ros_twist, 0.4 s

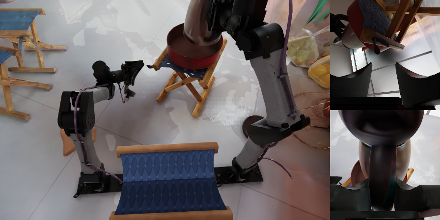R 428 -181 510, 98 12 -16, 12 -99 -1, 33. L 475 100 267, 9 -99 4, 57 2 -82, 51. Camera -141 16 850, 52 -2 -85, -6 -100 -2

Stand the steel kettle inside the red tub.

right_twist: {linear: {x: 0.019, y: 0.029, z: -0.106}, angular: {x: -0.05, y: 0.14, z: 0.06}}
right_gripper: {position: 0.000}
left_twist: {linear: {x: 0.000, y: 0.000, z: 0.000}, angular: {x: 0.00, y: 0.00, z: 0.00}}
left_gripper: {position: 0.052}
